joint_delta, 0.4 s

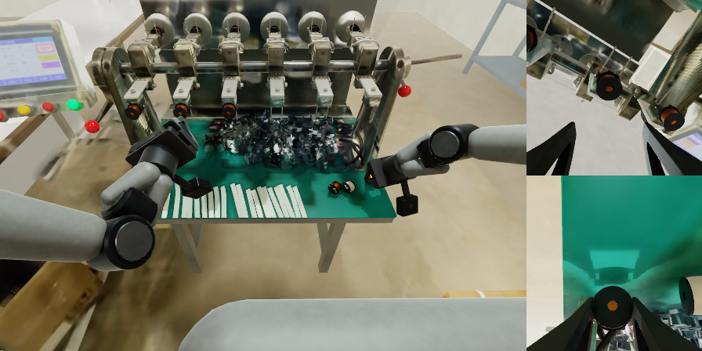R joints -61 53 -79 -88 -92 -25 -13, 539 -227 31, 49 14 -86, -27 96 0, 30. L joints -85 63 -124 -119 -69 73 -15, 476 239 240, 100 6 -6, -8 85 -52, 54. Torso joints 515. Base. Camera 62 61 534, 70 1 -71, 0 -100 -1

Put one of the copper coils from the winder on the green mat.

R508494500508495506501470 L570513543522396519479501
